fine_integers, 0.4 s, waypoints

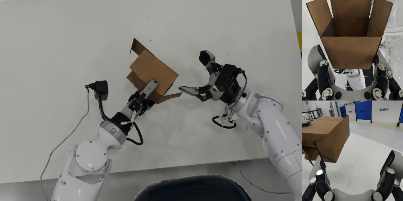R 525 -124 182, 65 76 12, 76 -63 -12, 114. L 484 -12 202, 66 -74 -13, 3 -16 99, 90. Camera 196 39 1297, 23 -4 -97, -17 -99 0
52506,-12430,18206,-16033,-6231,-17012,11436,48430,-1191,20220,16516,5535,6039,9010

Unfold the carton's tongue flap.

49461,-8868,18806,-14695,-7760,-15838,11566,48437,-1176,20173,16519,5529,6060,4936
